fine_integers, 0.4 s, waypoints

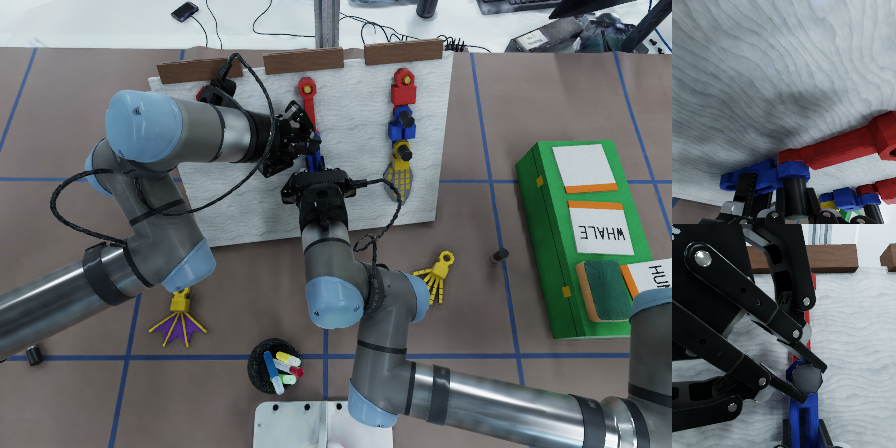R 549 12 172, 92 11 -38, 11 -99 -1, 24. L 558 19 230, 38 -58 -72, 52 -52 68, 21. Camera 199 -14 797, 34 -2 -94, -1 -100 2
54883,1192,17211,-25499,-1404,-17109,2401,55824,1868,22994,22328,8506,2025,2086

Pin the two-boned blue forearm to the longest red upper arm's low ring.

54897,1187,17218,-25497,-1405,-17104,3742,55882,1939,22905,22298,8585,2058,3586
